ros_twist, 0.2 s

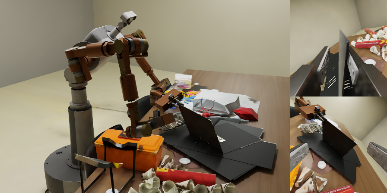R 729 -445 314, 29 94 -17, 85 -17 50, 84. L 722 -85 246, 76 -65 1, -59 -69 -41, 20. Base. Camera 1026 -1718 902, -28 90 -34, 95 30 0

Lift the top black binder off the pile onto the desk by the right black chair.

right_twist: {linear: {x: 0.000, y: 0.000, z: 0.000}, angular: {x: 0.00, y: 0.00, z: 0.00}}
right_gripper: {position: 0.084}
left_twist: {linear: {x: 0.027, y: 0.030, z: 0.017}, angular: {x: -0.15, y: 0.14, z: -0.01}}
left_gripper: {position: 0.020}
cmd_vel: {linear: {x: 0.000, y: 0.000}, angular: {z: 0.00}}
